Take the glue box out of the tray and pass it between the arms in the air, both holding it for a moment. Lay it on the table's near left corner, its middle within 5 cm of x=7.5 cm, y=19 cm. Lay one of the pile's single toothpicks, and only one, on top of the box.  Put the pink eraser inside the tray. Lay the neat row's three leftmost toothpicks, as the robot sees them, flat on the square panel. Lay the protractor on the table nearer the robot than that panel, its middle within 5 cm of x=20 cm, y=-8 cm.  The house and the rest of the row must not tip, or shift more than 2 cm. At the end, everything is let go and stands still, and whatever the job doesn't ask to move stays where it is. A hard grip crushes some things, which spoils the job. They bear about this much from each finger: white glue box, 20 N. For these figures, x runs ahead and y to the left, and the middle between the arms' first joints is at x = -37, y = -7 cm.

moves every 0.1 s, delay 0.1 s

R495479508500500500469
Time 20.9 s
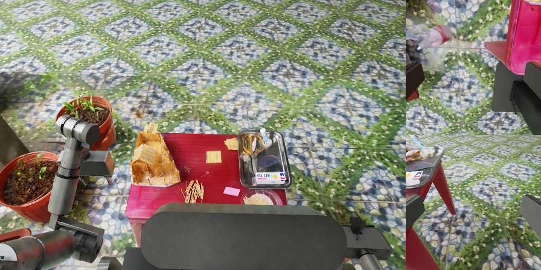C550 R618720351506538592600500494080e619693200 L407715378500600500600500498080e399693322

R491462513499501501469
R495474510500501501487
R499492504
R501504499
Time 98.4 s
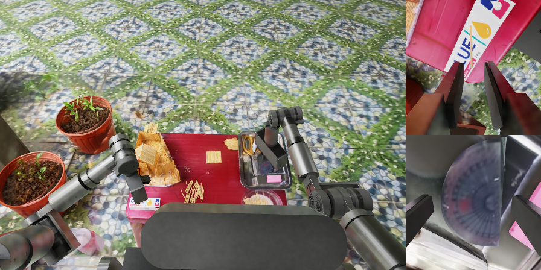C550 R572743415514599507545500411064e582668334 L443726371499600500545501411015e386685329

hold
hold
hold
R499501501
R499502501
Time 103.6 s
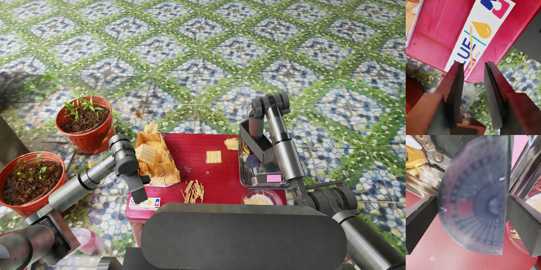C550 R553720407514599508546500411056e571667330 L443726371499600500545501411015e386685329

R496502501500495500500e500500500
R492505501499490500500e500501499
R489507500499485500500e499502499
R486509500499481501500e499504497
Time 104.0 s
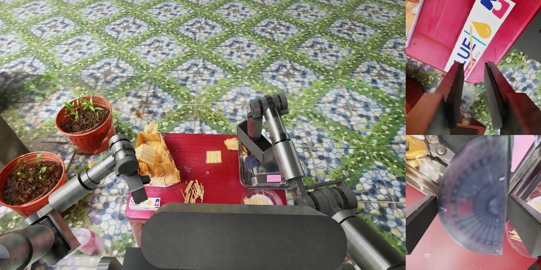C550 R551722407513599508555499417056e571667330 L443726371499600500545501411015e386685329

R483512500499478501500e499504497
R481514499499476500500e499504497
R479515498499473500500e499504497
R478516497499471500500e498504497
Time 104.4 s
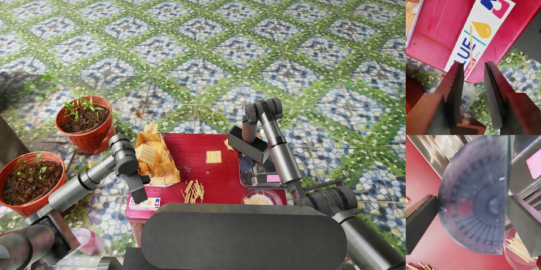C550 R544726408509599511581499441056e571668330 L443726371499600500545501411015e386685329

R478516496499471500500e498505496
R477517495500471501500e499505496
R477517495500471501500e499505496
R479518494500471500500e498504497
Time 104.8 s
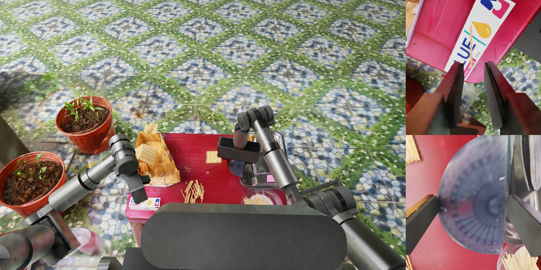C550 R534733407503599513599500483056e571670328 L443726371499600500545501411015e386685329

R480516494500473500500e498503497
R480516493501475500500e499503497
R483514494501477500500e499504497
R486513494501479500500e499503498
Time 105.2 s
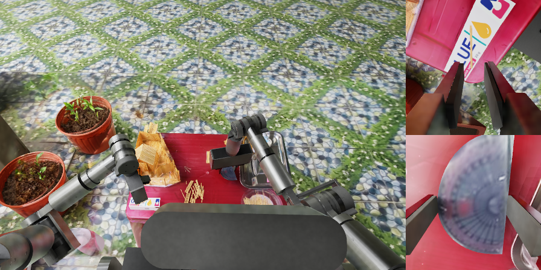C550 R526740405497599514597500524056e570672327 L443726371499600500545501411015e386685329

R487511495501482500500e499502498
R490510496501486500500e499502498
R493506496500490500500e499501499
R496504497500494500500e500501499
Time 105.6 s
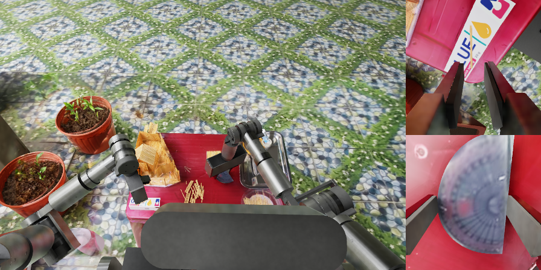C550 R521744404493599514588499547056e570673327 L443726371499600500545501411015e386685329

R498502499e500501499
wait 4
R500501500
R500502500
R500502500
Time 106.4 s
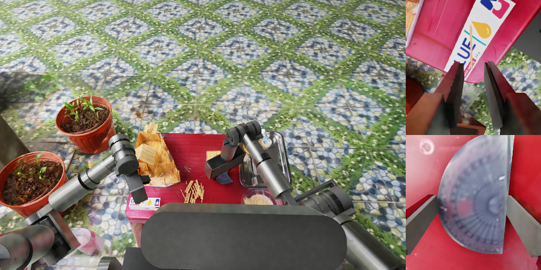C550 R520745403493599514587499550056e570673326 L443726371499600500545501411015e386685329

R500503500
R500503500
R500502500
R500502500
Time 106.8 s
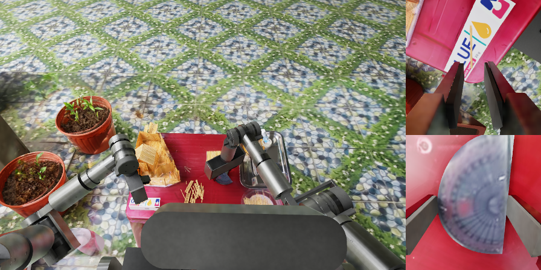C550 R520746403493599514587499550056e569673326 L443726371499600500545501411015e386685329

R500503500
R500503500
R500500500
hold
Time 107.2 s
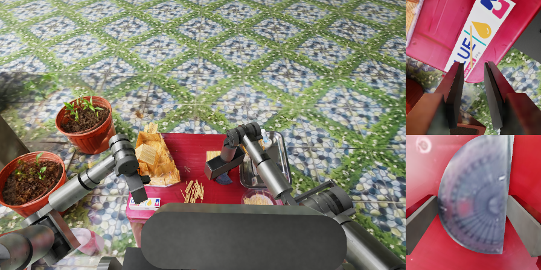C550 R520746404493599514586499551056e569673326 L443726371499600500545501411015e386685329

hold
R501499499
R502498499
R501500500
hold
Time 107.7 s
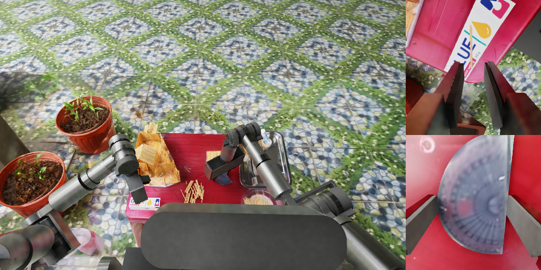C550 R519746403492599514586499551056e569673326 L443726371499600500545501411015e386685329

R500500500500500500514
R500500500500500500512
hold
hold
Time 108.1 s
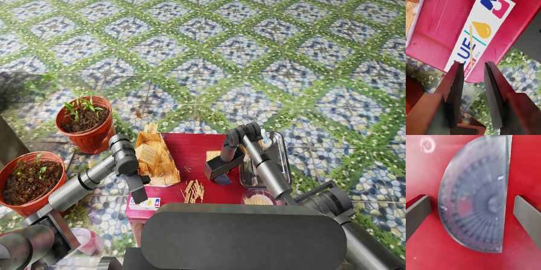C550 R519746403492599514586499551069e569673326 L443726371499600500545501411015e386685329

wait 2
R500482500
R500465500
R512455495
R524453487
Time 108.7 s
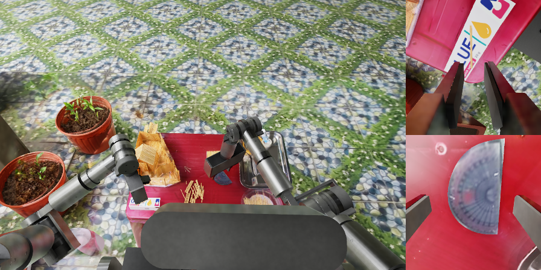C550 R520737402493599514586499551068e570673326 L443726371499600500545501411015e386685329

R516474494
R506495500
hold
hold
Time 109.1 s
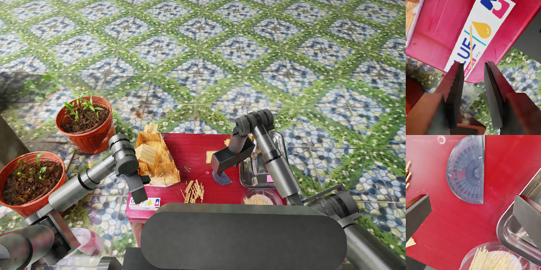C550 R525727399492599514586499551068e574676326 L443726371499600500545501411015e386685329

hold
hold
hold
hold
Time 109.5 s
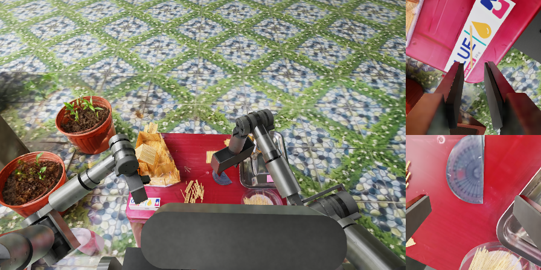C550 R525727399492599514586499551068e574676326 L443726371499600500545501411015e386685329

hold
hold
hold
hold
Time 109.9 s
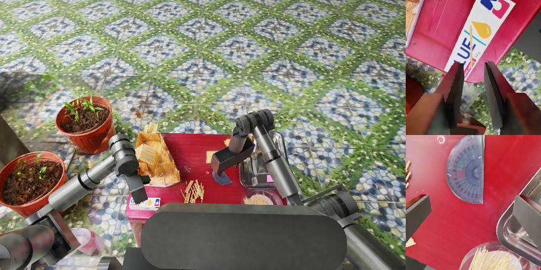C550 R525727399492599514586499551068e574676326 L443726371499600500545501411015e386685329

hold
hold
hold
hold
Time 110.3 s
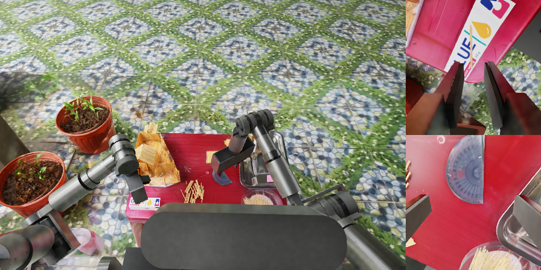C550 R525727399492599514586499551068e574676326 L443726371499600500545501411015e386685329

done
